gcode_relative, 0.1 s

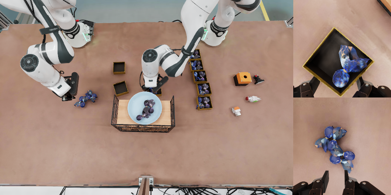R 500 -431 117, 0 0 -100, 100 7 0, 33. L 403 43 14, 0 2 -100, 71 -70 -1, 74. Camera 825 29 934, -35 -2 -94, 0 100 -2

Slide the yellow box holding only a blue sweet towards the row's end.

T1 G91 G1 X0.0 Y0.0 Z0.0 A0.0 B0.0 C0.0 S32.9
T2 G91 G1 X3.4 Y11.5 Z-0.4 A0.0 B0.0 C0.3 S73.2
